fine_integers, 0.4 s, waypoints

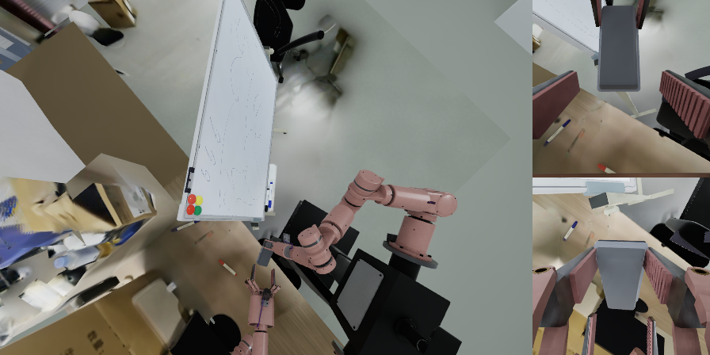R 417 32 436, 30 28 -91, -92 -17 -35, 46. L 397 124 440, 34 -64 -69, -94 -19 -29, 76. Camera 531 -131 1224, 6 -9 -99, -86 -51 -1
41718,3207,43635,-21311,16946,-824,4556,39721,12424,44005,19656,-18132,10811,7636

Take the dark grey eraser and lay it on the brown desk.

41711,3211,43636,-21312,16945,-821,3298,40069,11547,43527,19639,-18160,10823,7541
